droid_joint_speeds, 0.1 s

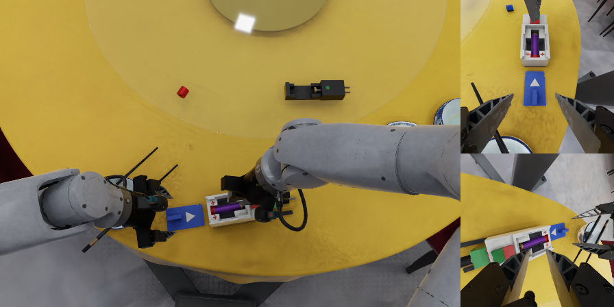R joints 15 -62 -58 -103 -15 -24 9, 307 -46 91, -15 44 -89, -4 89 45, 25. L joints 35 -25 9 -116 -40 30 -16, 273 96 51, 11 -49 -86, -97 -23 1, 73. Camera 130 -48 940, 31 3 -95, 8 -100 0

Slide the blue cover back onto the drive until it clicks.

[0.03, 0.12, -0.10, 0.04, 0.97, 0.15, 0.27, 0.69, 0.00, 0.00, 0.00, 0.00, 0.00, 0.00, 0.00, 0.11]
